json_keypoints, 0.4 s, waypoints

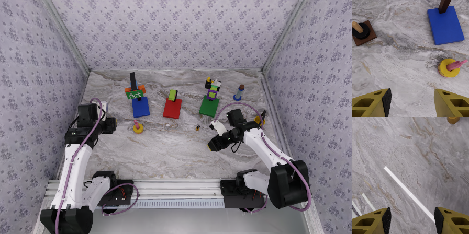R 189 -175 81, 9 52 -85, 64 -68 -36, 42. L 249 311 199, 64 2 -77, 2 -100 0, 43. Camera -169 -1 957, 50 0 -86, 0 -100 -1
{"right": {"points": [178.8, -237.7, 182.9, 169.4, -153.6, 92.3, 208.9, -196.1, 70.1]}, "left": {"points": [172.1, 308.8, 291.2, 249.7, 279.6, 198.9, 248.2, 342.3, 199.2]}}

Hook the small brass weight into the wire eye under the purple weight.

{"right": {"points": [188.2, -244.2, 180.3, 178.7, -151.9, 97.9, 225.8, -187.3, 76.7]}, "left": {"points": [172.1, 308.8, 291.1, 249.6, 279.8, 198.8, 248.2, 342.1, 199.1]}}
